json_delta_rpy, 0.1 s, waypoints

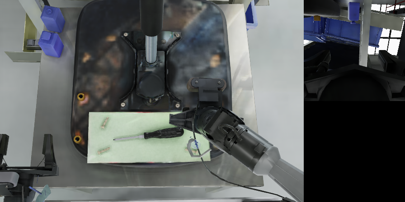R 241 -114 104, 35 5 -94, 5 100 7, 42. L 188 290 127, 100 -2 -5, 2 100 -3, 86. Camera 27 3 919, 30 0 -95, -2 -100 0

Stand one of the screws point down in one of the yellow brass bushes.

{"right": {"position": {"x": 0.4, "y": 7.6, "z": 12.2}, "rotation": {"roll": -2.4, "pitch": 2.3, "yaw": -3.1}}, "left": {"position": {"x": 0.0, "y": -0.1, "z": 0.0}}}
